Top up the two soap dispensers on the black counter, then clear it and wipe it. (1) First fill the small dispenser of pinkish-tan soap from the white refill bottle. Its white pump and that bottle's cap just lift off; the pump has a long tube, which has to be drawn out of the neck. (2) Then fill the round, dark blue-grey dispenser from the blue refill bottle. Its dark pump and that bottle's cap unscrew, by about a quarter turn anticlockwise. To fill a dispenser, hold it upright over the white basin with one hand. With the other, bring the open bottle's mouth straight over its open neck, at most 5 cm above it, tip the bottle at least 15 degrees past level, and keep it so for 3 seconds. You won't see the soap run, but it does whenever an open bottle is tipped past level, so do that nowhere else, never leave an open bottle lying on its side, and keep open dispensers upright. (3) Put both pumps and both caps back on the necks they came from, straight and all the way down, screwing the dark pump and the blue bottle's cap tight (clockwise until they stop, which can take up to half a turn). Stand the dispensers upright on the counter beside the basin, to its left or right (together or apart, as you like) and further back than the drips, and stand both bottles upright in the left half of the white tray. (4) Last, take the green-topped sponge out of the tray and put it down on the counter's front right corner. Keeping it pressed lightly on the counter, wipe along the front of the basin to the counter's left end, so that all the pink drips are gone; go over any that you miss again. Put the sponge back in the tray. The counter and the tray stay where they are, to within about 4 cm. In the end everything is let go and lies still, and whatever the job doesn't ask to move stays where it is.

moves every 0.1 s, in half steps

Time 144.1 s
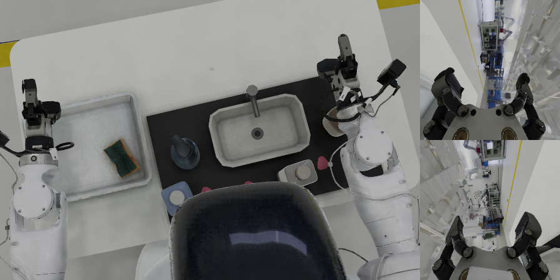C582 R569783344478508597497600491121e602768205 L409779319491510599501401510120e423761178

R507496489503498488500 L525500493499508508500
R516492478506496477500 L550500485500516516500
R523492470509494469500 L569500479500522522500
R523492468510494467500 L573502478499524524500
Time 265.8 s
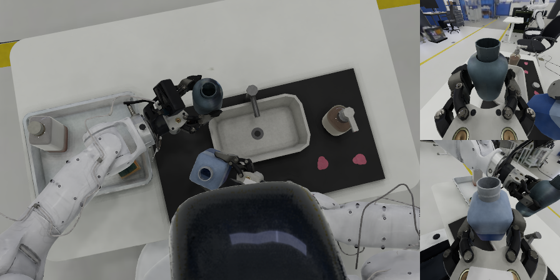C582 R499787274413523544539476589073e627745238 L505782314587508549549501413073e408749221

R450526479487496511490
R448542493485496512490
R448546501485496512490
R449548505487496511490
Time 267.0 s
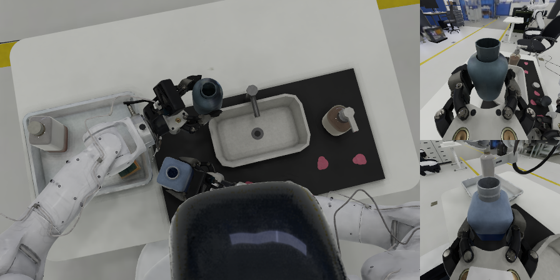C582 R478812273408519536536500593073e606763238 L505782314587508549549501413073e408749221

R494516499
R496512500
R498510498
R498510498
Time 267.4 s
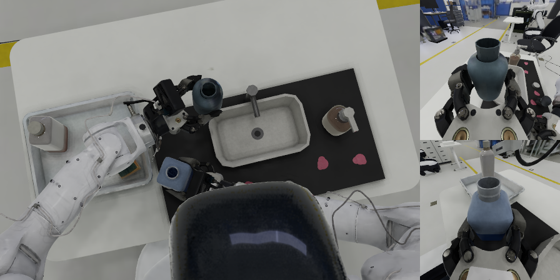C582 R478815274408519536536500593073e604764238 L505782314587508549549501413073e408749221

R498508498
R498506498
R496504496
R496502496500498502530
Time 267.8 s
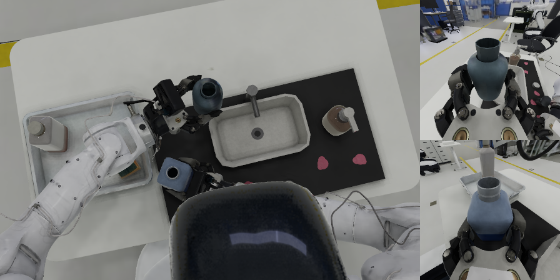C582 R478817274408518536536501593074e603765238 L505782314587508549549501413073e408749221

R498498496500498502530
R500498498500498500525e501502490
R500500500500500500508e501502490
hold
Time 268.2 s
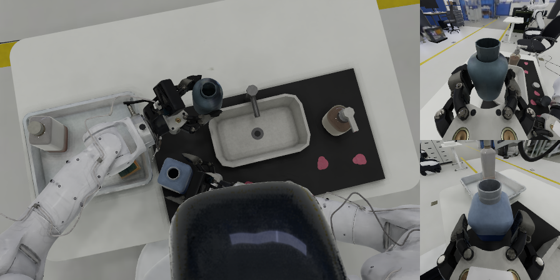C582 R478817273408518535536501593102e603765237 L505782314587508549549501413073e408749221

hold
hold
hold
hold
hold
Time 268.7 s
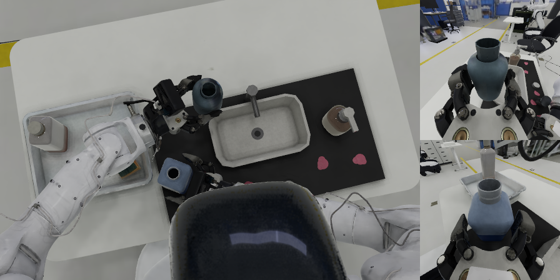C582 R478817273408518535536501593102e604765237 L505782314587508549549501413073e408749221

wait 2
R525488489
R552478479
R548484483
R548488485499498494500
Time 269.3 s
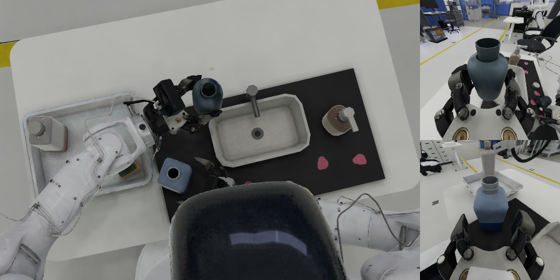C582 R486814270408519535536501593102e611761235 L505782314587508549549501413073e408749221

R558488482497498490500
R558492484497498490500
R558502482494496481500
R564510481491494471500
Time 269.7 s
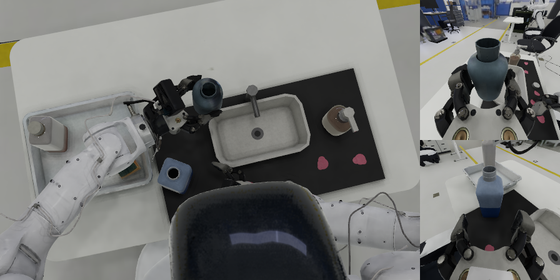C582 R498813267410531532533500594102e621753235 L505782314587508549549501413073e408749221

R543506488494496479500
R543504492494494479500
R560512486491492471500
R547506495496496479500
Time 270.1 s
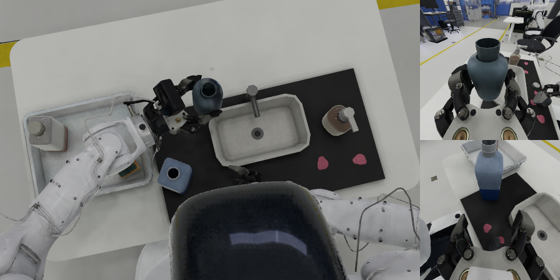C582 R508816265416547526529499596102e628745236 L505782314587508549549501413073e408749221

R543506492496496479492
R558512486493494471492
R545508493494496479495
R543508492494494479482
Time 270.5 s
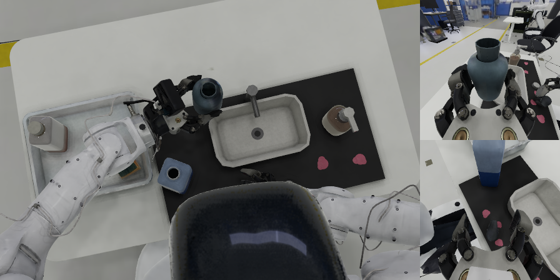C582 R518818263424561521526499597092e632738236 L505782314587508549549501413073e408749221

R553516490493492473482
R543510496496496479489
R534510498496498483489
R535514496496496481490
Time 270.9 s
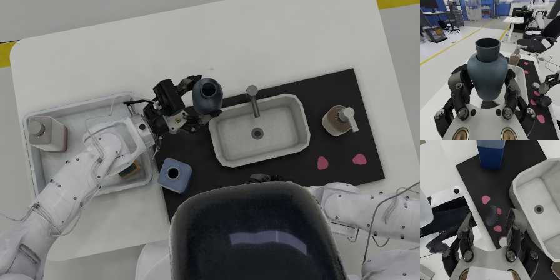C582 R526821261433573516522499598072e634734236 L505782314587508549549501413073e408749221

R534514498496496481494
R526510497495498487500
R516506498497498492500
R514506499499498492500
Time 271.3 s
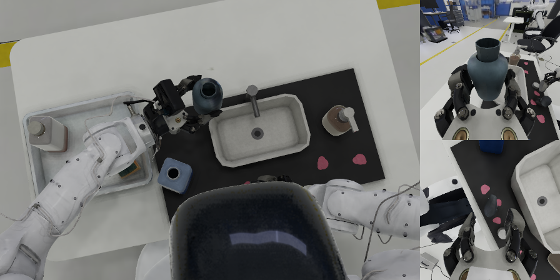C582 R531823261440579513520499598069e635733237 L505782314587508549549501413073e408749221

R514504499499498494500
R514504499499498494500
R516506500499500492500
R514506497499500492500
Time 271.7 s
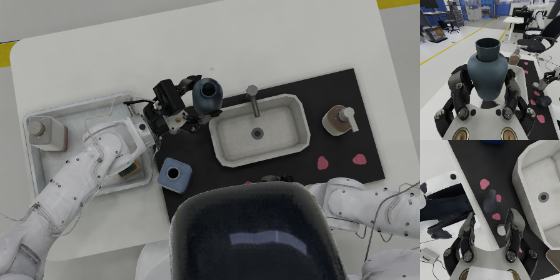C582 R534824260444582512519499598069e635732237 L505782314587508549549501413073e408749221

R514506497497498492500
R508502499
hold
hold
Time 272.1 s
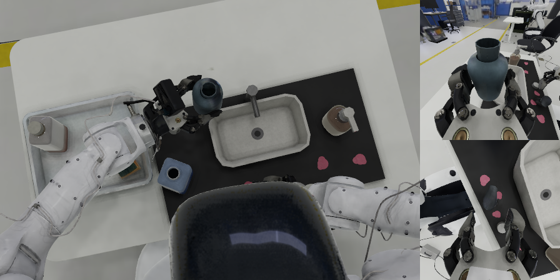C582 R535825260446584510518500598069e635733237 L505782314587508549549501413073e408749221

hold
hold
R488518503500504500489 L503496474500510500490
R475536505500508500489 L507492450500518500490
R472542501500508500489 L511490433500524500490
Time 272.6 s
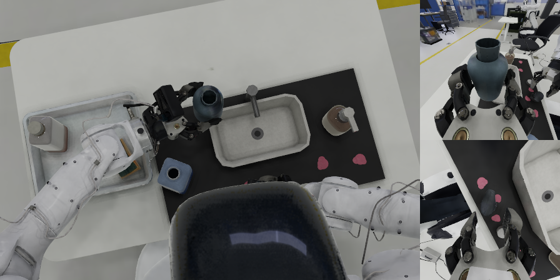C582 R532829262446583512522499598058e633736238 L506781308591508542542501409073e406748220

R476540499500506500495 L514488427500528500490
R484530500 L510492445500520502490
R488520501 L508492447500520502490
R488516501 L511490433498524500490
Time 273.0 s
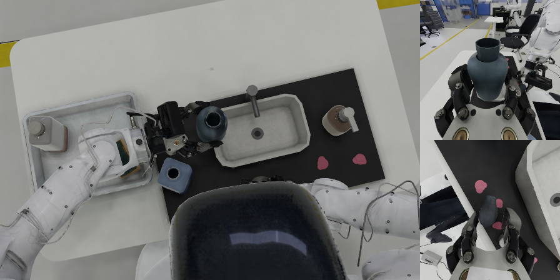C582 R530834262447584513523499597055e630741239 L507779297595509528528501404073e403745219

R490514499 L509492449500518500490
R496508500500500500460 L509494457500516500490
R500502498500500500460 L507492452500518500490
R500478500500500502460 L505496468500512500490
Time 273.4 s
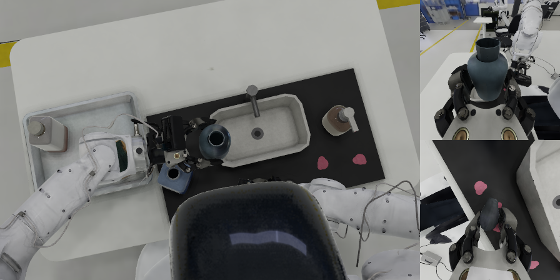C582 R529835262447583513523500597038e629742239 L509777286598509515515500401073e401744218

R498456502500498502463 L503498490
R499438512504494504463 L500500498
R498430522507492507463
R502438522507494507490
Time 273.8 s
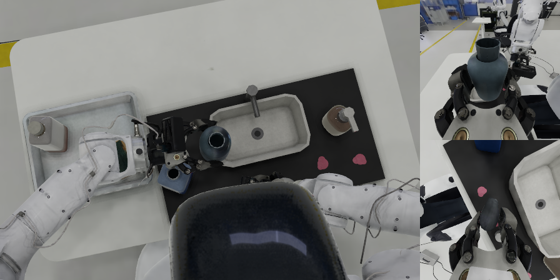C582 R528823264443581513519498598038e633736239 L509777286599509514514500401073e401743219

R499438526507492507490
R499434528509488509490
R498428536511488511490 Le495490508
R499454524507492507490 Le495488510
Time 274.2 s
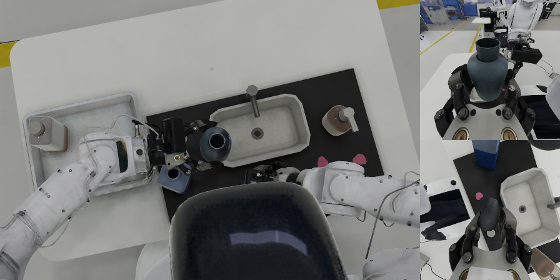C582 R528811269438577512512494599038e636729239 L509777285599509514514500401073e400743219

R499452524507492507490
R497440524507488509490
R500430536511488509490
R499454526507494507490
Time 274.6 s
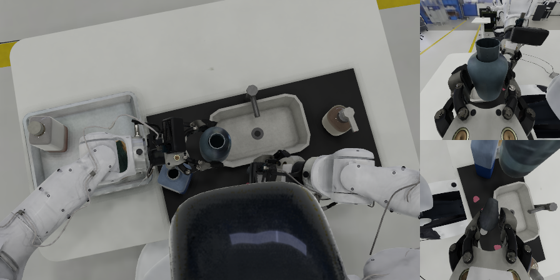C582 R528800274433573511505489599038e638723239 L509777285599509514514500401073e400742220

R499452524507494507490
R499440524507488509490
R500428536511488509490
R501454526509494507490
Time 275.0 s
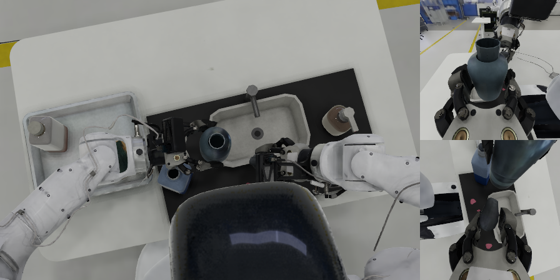C582 R528790278429569509499485599038e640719238 L509777285599509514514500401073e400742220

R499454524507492507490
R499442524507488507490 Le495490508
R500428538511490509490 Le495490508
R501454526507494507490
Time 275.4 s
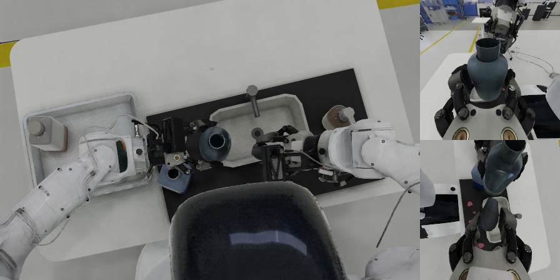C582 R528778283424565507492480598038e640716238 L509777285599509514514500401073e400741221

R501454526507492507490
R499442526509488509490
R500428538511490511490
R501454526507494507490
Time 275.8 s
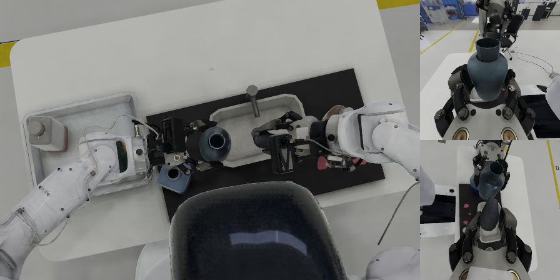C582 R528767287420560505486474596038e641714238 L509777285599509514514500401073e400741221

R494452521507492507490
R486440515509488509490
R484442518509490509490
R470462495507492507490
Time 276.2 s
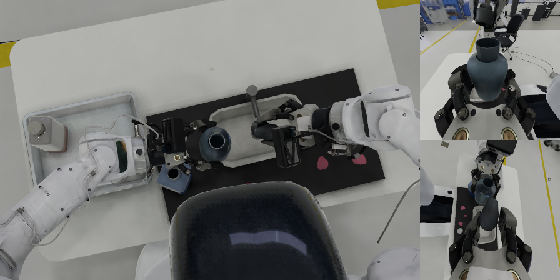C582 R525757290417556502481468593038e640715240 L509777285599509514514500401073e400741221

R456476479505494507490
R455482471503494506490e489526513
R466486478504494504490e491524511
R472492481
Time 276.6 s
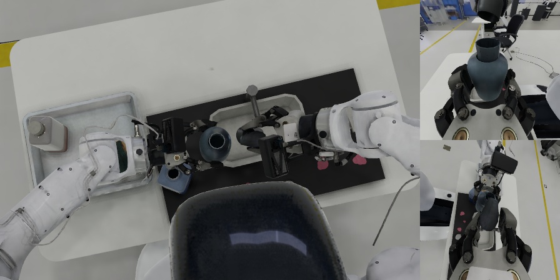C582 R518754286415553500479465591038e638718243 L509777285599509514514500401073e400741221

R478496484
R482496484502498502490
R483498488
R485500490 Le497492508
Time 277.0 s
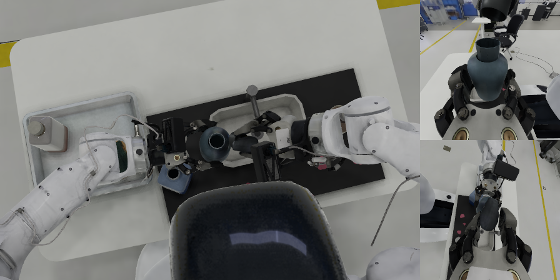C582 R514753283415552500478464591038e637720244 L509777285599509514514500401073e399741221

R487500489500498502490 Le497492508
R487498489
R485498490
R491500493
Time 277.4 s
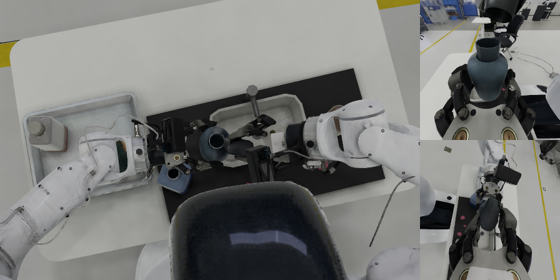C582 R512753281414552500478464590038e636721245 L509777285599509514514500401073e399740222

R496498496
hold
hold
hold
